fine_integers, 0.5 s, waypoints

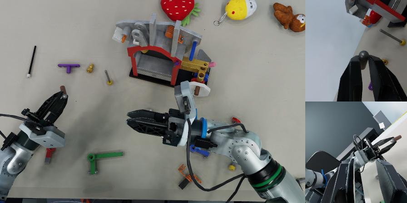R 227 -5 192, 18 98 10, 73 -7 -68, 29. L 304 167 114, 85 -53 4, -22 -42 -88, 11. Camera 80 -42 663, 36 0 -93, 0 -100 0
22708,-459,19240,-14508,-4784,-8113,2888,30392,16744,11375,-13274,14236,-19661,1124

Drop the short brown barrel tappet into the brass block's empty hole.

22979,-714,19417,-14578,-4835,-8247,2838,27525,12688,14246,-5228,16763,-18582,0
